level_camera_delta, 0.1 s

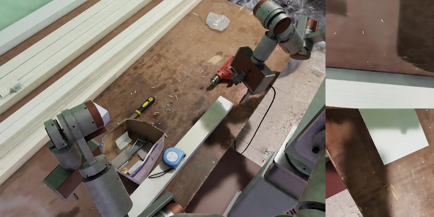R 281 785 616, -23 97 -11, -42 0 91, 78. L -228 765 257, -3 100 -1, 58 2 82, 84. Camera 914, 0 82 57, 100 0 0

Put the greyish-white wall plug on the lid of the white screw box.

R502500502500500500498 L500501497
